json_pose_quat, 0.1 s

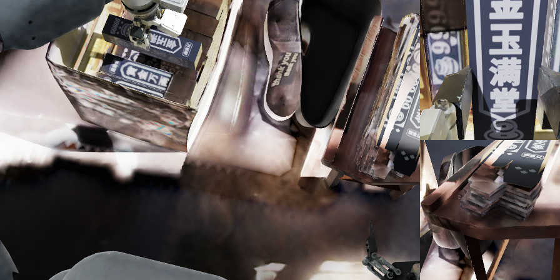R 297 -331 382, 92 25 -28, 26 -97 -1, 101. L 558 200 315, 0 -1 -100, -100 10 0, 42. Camera 95 -34 1465, 24 6 -97, 23 -97 0
{"right": {"position": [0.297, -0.331, 0.382], "rotation": [0.083, -0.795, -0.103, -0.592], "gripper": 0.101}, "left": {"position": [0.558, 0.200, 0.315], "rotation": [0.002, 0.672, -0.741, 0.003], "gripper": 0.042}}

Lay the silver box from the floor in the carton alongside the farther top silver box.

{"left": {"position": [0.555, 0.197, 0.286], "rotation": [0.004, 0.673, -0.740, 0.000], "gripper": 0.037}}
